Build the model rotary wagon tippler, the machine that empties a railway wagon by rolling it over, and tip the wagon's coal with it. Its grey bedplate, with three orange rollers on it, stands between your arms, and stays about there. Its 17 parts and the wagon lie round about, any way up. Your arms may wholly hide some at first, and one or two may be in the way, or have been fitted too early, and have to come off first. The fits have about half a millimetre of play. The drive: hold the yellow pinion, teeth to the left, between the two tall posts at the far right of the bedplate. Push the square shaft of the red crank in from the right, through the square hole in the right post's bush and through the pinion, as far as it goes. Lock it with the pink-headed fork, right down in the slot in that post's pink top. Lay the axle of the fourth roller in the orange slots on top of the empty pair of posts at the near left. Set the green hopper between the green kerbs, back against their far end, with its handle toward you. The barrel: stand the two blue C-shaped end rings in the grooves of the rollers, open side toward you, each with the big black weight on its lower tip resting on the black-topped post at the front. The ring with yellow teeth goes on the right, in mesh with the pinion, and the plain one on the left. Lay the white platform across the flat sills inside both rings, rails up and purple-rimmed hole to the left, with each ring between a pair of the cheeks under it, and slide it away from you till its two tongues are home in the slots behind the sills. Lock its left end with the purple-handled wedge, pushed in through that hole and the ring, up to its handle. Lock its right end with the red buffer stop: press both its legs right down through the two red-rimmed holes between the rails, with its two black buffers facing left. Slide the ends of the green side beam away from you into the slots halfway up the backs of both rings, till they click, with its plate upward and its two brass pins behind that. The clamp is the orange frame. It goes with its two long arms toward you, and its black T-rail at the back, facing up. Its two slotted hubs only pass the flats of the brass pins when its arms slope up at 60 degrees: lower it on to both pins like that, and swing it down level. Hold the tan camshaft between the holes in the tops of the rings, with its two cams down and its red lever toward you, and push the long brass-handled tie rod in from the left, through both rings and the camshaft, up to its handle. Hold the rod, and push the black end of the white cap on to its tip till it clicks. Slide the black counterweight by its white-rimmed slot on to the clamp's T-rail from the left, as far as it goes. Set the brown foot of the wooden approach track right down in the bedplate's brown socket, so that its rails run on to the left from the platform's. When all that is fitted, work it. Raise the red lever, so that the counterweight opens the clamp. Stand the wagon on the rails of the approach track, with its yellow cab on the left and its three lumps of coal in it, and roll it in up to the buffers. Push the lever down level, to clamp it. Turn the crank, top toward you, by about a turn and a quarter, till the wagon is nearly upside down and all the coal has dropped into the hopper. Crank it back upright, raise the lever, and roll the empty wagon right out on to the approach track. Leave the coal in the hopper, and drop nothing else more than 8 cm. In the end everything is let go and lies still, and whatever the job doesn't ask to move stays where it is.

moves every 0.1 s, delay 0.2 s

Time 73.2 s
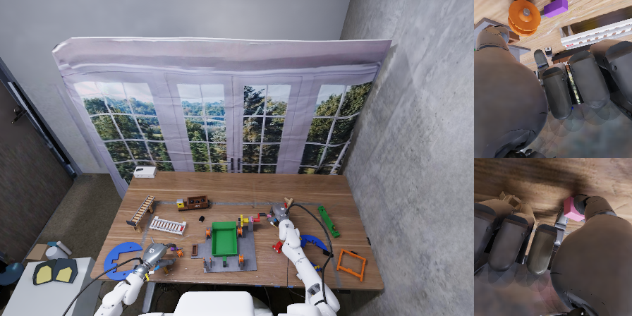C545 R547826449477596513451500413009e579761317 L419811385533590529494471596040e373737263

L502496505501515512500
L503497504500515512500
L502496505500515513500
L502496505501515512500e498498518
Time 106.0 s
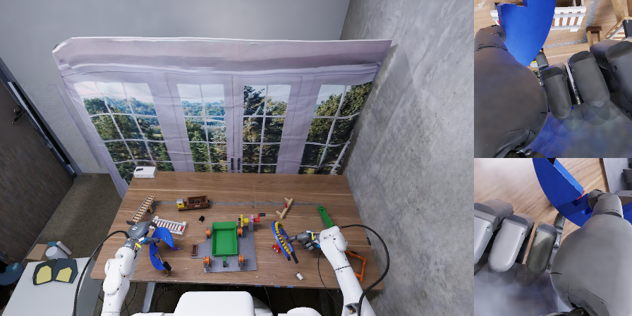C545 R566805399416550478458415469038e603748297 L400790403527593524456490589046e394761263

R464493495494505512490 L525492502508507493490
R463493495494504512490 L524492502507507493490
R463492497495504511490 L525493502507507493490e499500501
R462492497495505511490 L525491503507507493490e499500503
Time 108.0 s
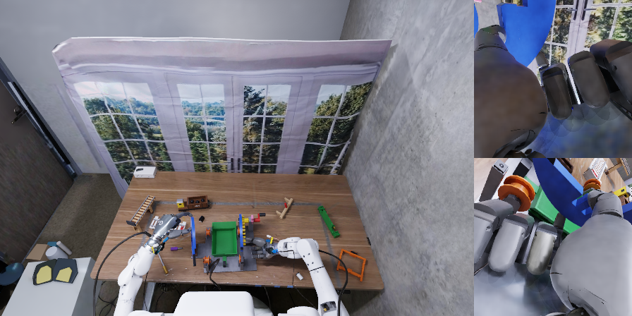C545 R507801395400500495500400499038e588761302 L444772408573557538488456589046e399767278

R496509501e510490507 L522495505506506494490
R498502499 L522497504507507493490
R498500499 L521498504506506494490
R498499499 L511505504502503497490
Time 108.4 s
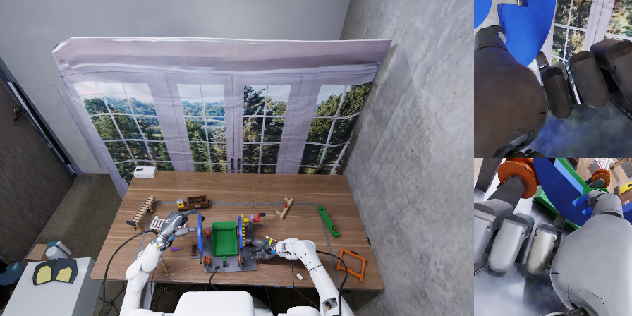C545 R506808397400500495500400499038e590759304 L454769409581546535493447585046e402769288

R498499499e507493504 L503509503
R498499499e508492504 L500509502
L501507501
L502505501
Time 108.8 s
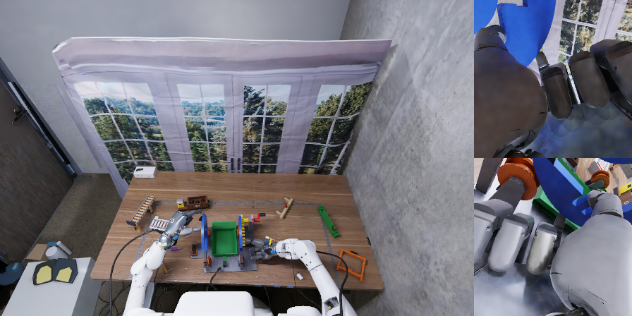C545 R506808397400500495500400500038e592758304 L457772410584543534495445583046e405769294

L502505501
L501505501
Re507492504 L501505501e496498503
Re506493504 L501502500e496498502
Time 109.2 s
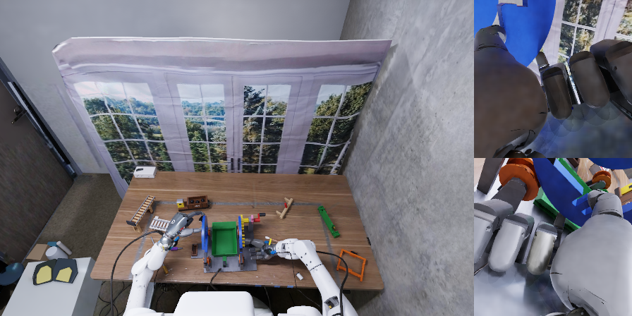C545 R506808397400500495500400500038e592757305 L457775411584543533495445583046e405769296

hold
hold
hold
hold
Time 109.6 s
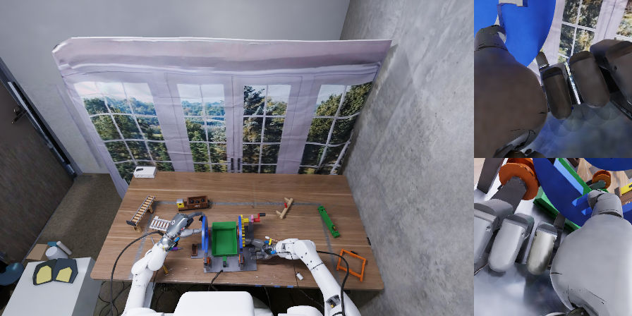C545 R506808397400500495500400500038e594756305 L457776411584542533495445583046e404769296

hold
hold
hold
hold
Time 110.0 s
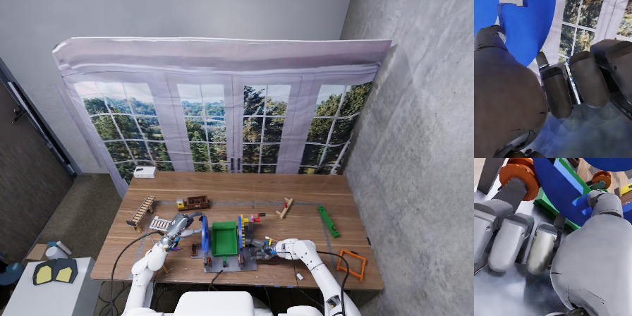C545 R506808397400499495501400500038e594756305 L458776411584542533495445583046e404769296

hold
R500501498496500500490 L501501501
R500502496493500500490 L502504501
R500502496493500500490 L502506500
R500501495493500500490 L502507499
R500502498495499500490e506491509 L501506500
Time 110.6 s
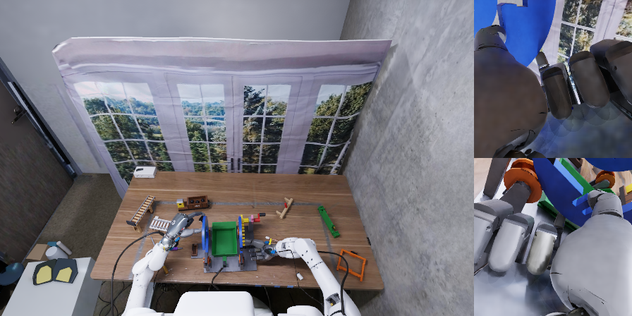C545 R506808395400499495500400506038e594755307 L458777411585541534494445583046e405769297

R500503502e508489508 L501506500
R500505504502500500490 L500506499
R499506504504500500490 L501507499e494497503
R500506504504500500490 L501505499e493496502
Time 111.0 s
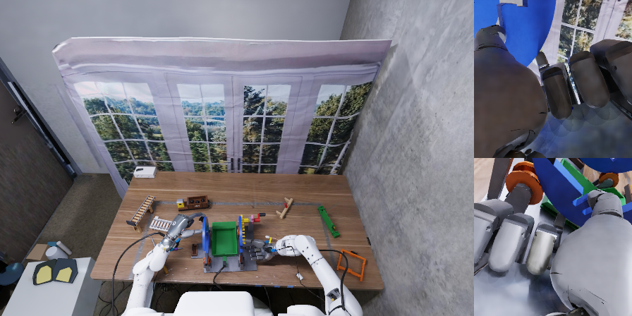C545 R506809396400499494500401511038e595753310 L458779411585541534494445583046e405769298

R500506503504499500490 L502504499
R500505501
R500505501503500500490
R500506504504500500490
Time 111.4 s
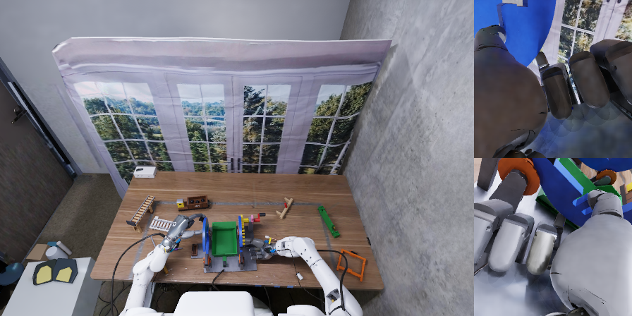C545 R506811398400499494501400505038e595753309 L458780411585541534494445583046e403768299

R500505502
R501503500
R501501500
hold
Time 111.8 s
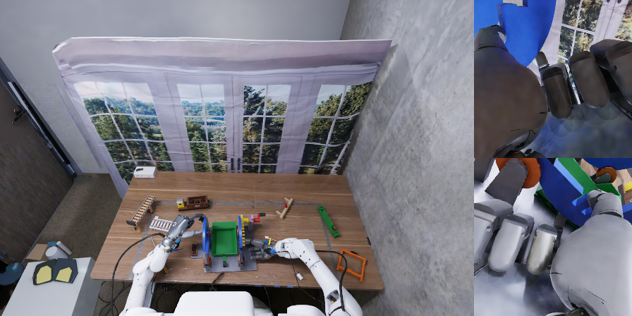C545 R506812399400499494501400501038e595753309 L458780411585541534494445583046e403768299

hold
R501501500501500500523 L500500500500500500529
R501501500501500500523 L500500500500500500529
R501501499500500500518 L500500500500500500523
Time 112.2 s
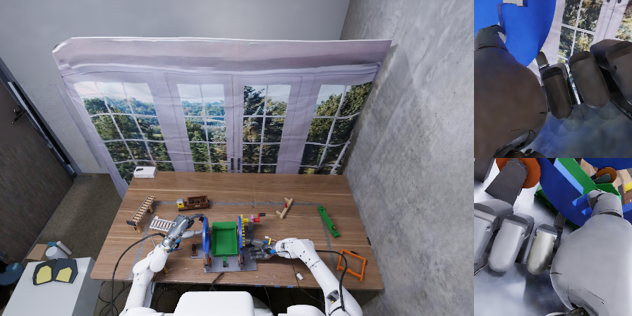C545 R506812399400499494501400500038e595753309 L458780411585541534494445583046e403768299

R500501498 L500500500500500500505
hold
hold
hold
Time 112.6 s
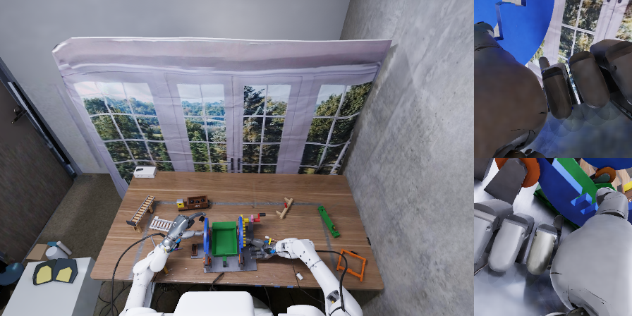C545 R506812399400499494501400500056e595753309 L458780411585541534494445583070e403768299

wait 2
R514500501 L485498498
R528500501 L470497496
R525503503 L473498499
R520491503501501499500 L475502502499499504500
R520478502 L472504502497499508500
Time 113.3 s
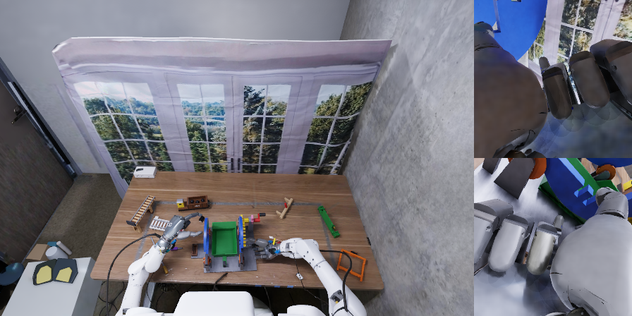C545 R512812399400499493501400500056e597751308 L452779410585541533495444583070e400766299

R518480503 L475502503497499507500e478486498
R509477503505498497471 L483506504497499508513e480487497
R505470501508496495471 L488514504495500511513
R506464504510496495490 L486513506495499512507
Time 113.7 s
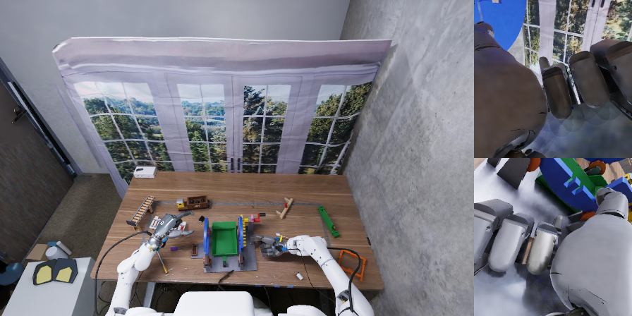C545 R519805400400501494500400498048e602746307 L442780411580550533498446584073e393762299

R509467505513496494500 L482514508494499514500
R510470505516495492500 L478516509493499517500
R511475505517494491500 L476515511493498518500
R511478504516493491500 L477513512494498518500
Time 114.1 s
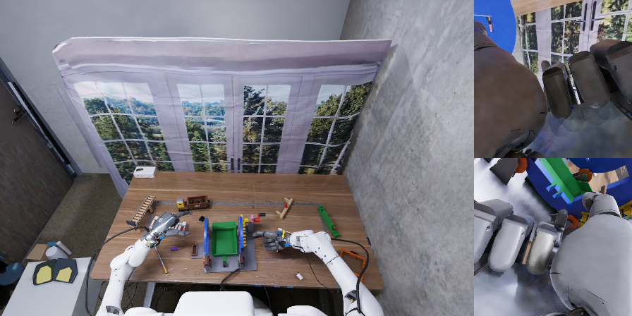C545 R522793401401511489492402482027e607740305 L436786414569567529507454589082e388757298

R511483503516493491500 L477513512494498518500
R511484504516494491500 L476514512494499518500
R511487503516494491500 L477514512493499518500
R511488503516493491500 L477515512493498518500
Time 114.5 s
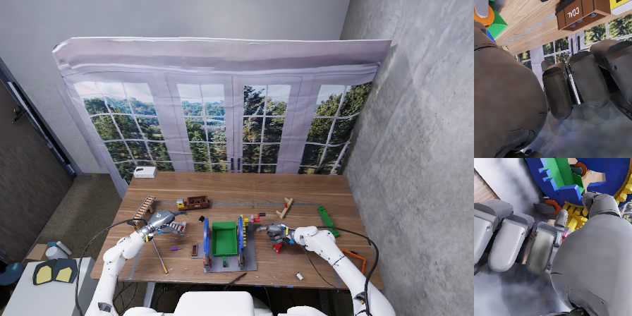C545 R527784404405527484482411457027e611732302 L426793418548585523515466593082e382752299

R511490503516493491500e503498487 L478515512493499518500
R511492503516494491500e501504486 L478515512493499518500
R510491504516494493500 L478515513494499518500
R511492504516494492500 L478515512494499519500
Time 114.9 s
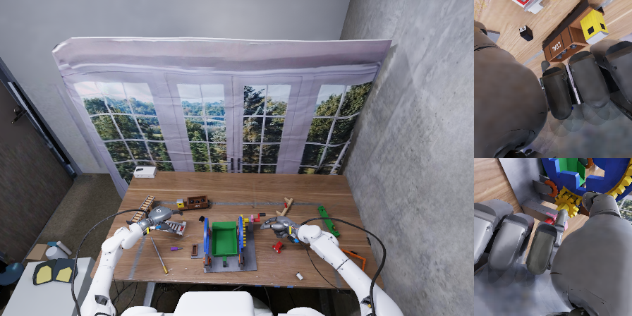C545 R532779406412544484476427436027e614727297 L417800423524596514521481596082e379747304

R513495504515494491500 L478515512493499518500
R514496504515495491500e498510487 L478515512493498518500
R514497505515495491500e496516485 L487509508496499510500
R513496505516495493500 L499503503
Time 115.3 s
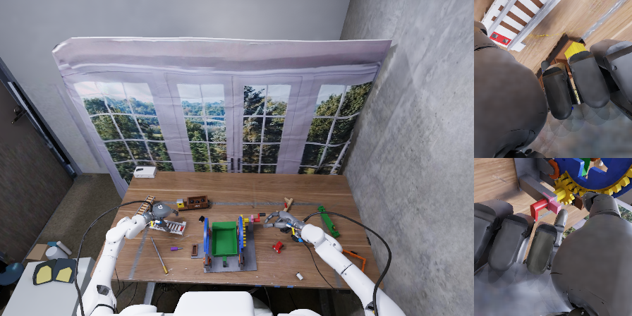C545 R536775408419558488476448418027e615726293 L407807427497600504522496597082e379744310

R514496506516494492500
R515498505515495491500
R515498506516495491500e496512491
R515498506516495492500e495515492
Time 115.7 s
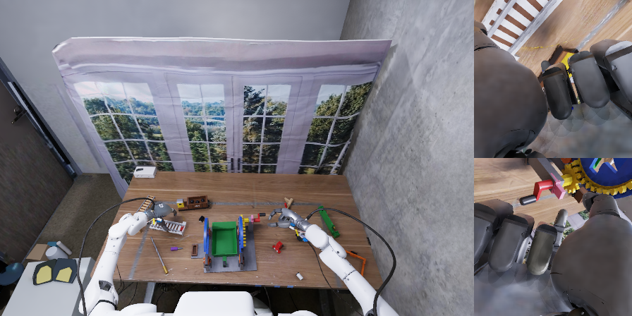C545 R541773410428569496479472406027e614730289 L405808429492600502522500598082e380743313

R515499506515495493500
R515498507516495492500
R515499507516495491500
R515500506516495492500
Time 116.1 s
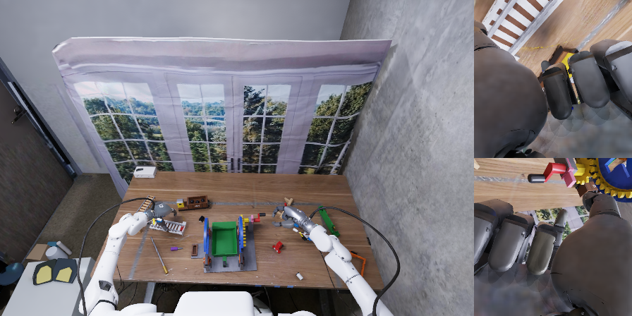C545 R546771412437577508486498401027e613733286 L405808429492600502522500598082e380744313

R510500504509497495500e497508501
R509502504507498496500
R508498505510497495500
R510499506510497495500
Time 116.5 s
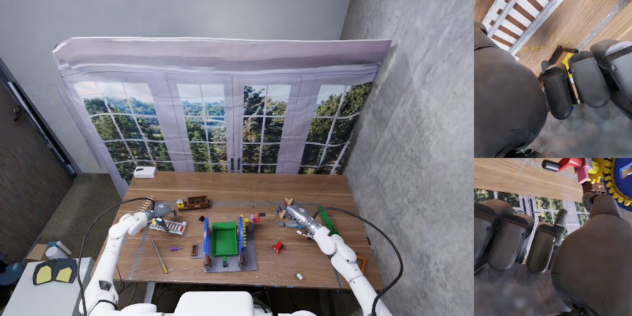C545 R550771413444581518493517402027e612734287 L405808429492600502522500598082e380744313

R509500505509497496500
R509500505509497496500
R509500505509497496500
R507500504508498496500
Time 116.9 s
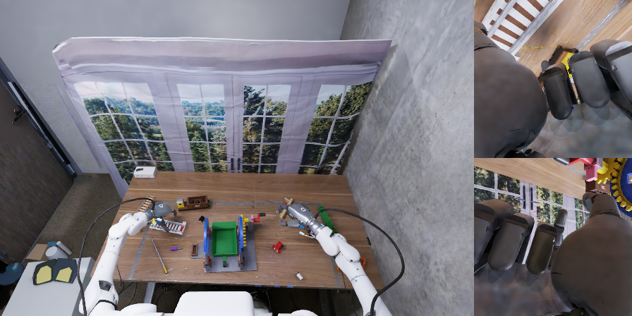C545 R553770415449582527501531405027e612735288 L405808429492600502522500598082e380744313

R504501503504500498500
hold
hold
hold
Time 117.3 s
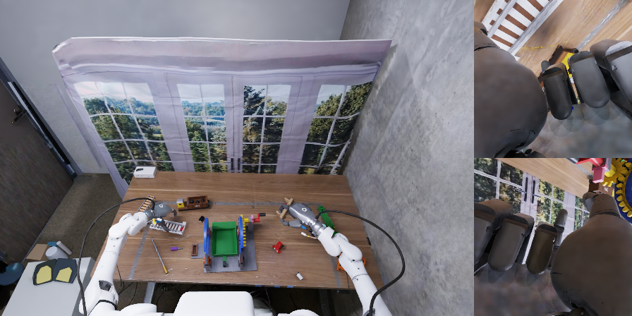C545 R555770416452582532505539408027e611736289 L405808429492600502522500598082e380744314

L499511500
L499520500
L498522498
L499517499
L498513500
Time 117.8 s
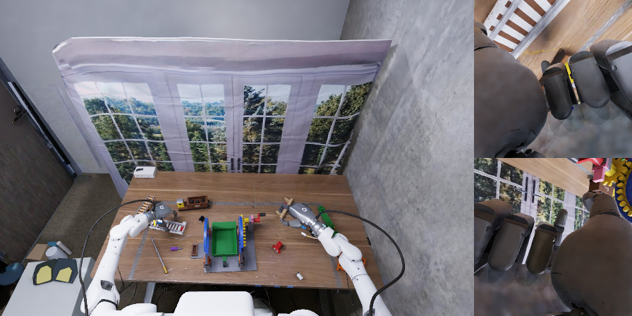C545 R555770416452582533504539408027e611736289 L405813429492600502522500598082e381745314

L498512499
L498511499
L499506500
L499505500
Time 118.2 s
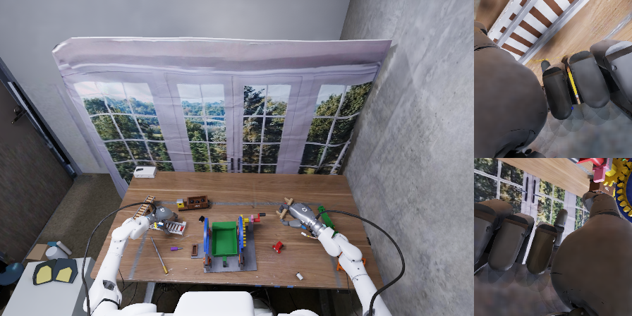C545 R555770416452581533504539408027e611736289 L405818429492600502522500598082e382746315

L499506501
L498508500
L498508500
L498505500
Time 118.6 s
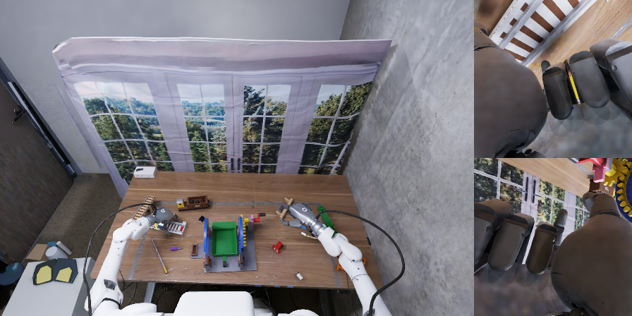C545 R555770416452581533504539408027e611736289 L405820429492600502522500598082e383746315

L499502499500499501460
L500501500500500501460
L499502499500500500460
L498501499500500500460
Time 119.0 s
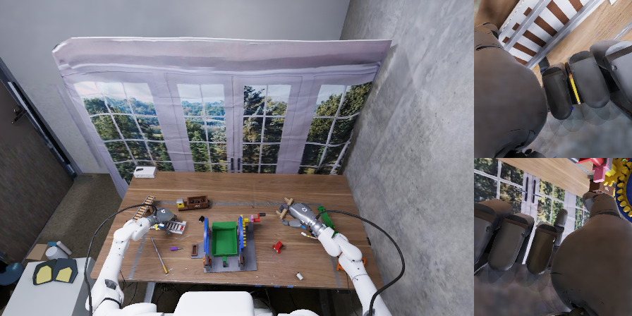C545 R555770416452581533504539408027e611736289 L405822429492600502521499598061e383746316

L499501499500500501460
L499501499
hold
L498501499
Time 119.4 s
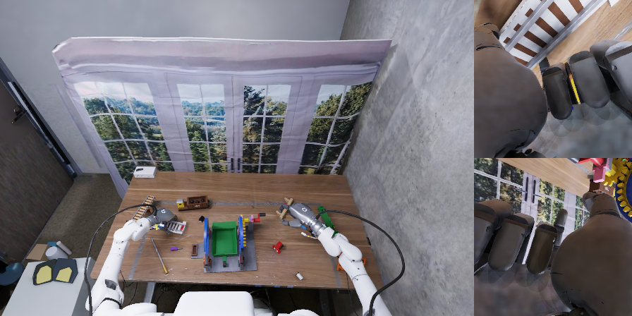C545 R555770416452581533504539408027e611736289 L405822429492600503522499598061e383746315

L498501499
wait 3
L499484500
L500466500
L503447503
L505439503
L508439498500500499490
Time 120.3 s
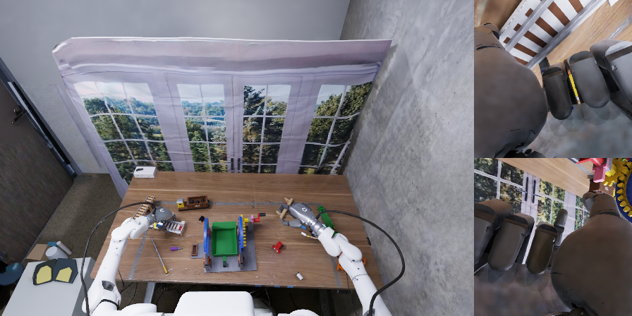C545 R555770416452581533504539408027e611736289 L404815428491600501521501598061e381745314

L511439496
L516441493499500500490
L518443489498500500490
L524446485497500500490
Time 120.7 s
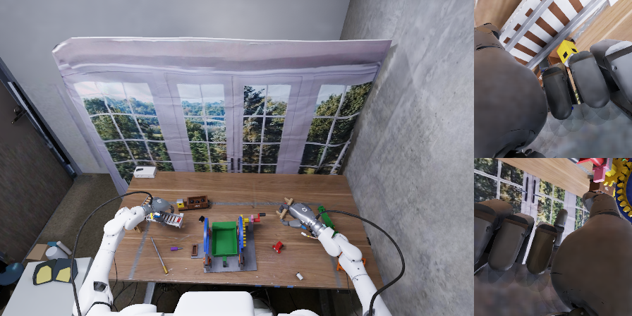C545 R555770416452581533504539408027e611736289 L406792426491600499521503598061e377740311

L526447483496500501490e492484502
L531450479495501501490e493483505
L533453477495501501490
L538461473494500501490
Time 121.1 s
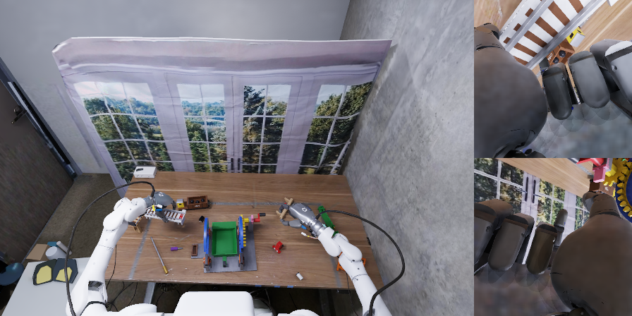C545 R555770416452581533504539408027e611736289 L414773418490599491519511598061e374735311

L540464472493500501490
L538472474494501500490e494476511
L534479477495501500490e492473509
L528485478494500502490
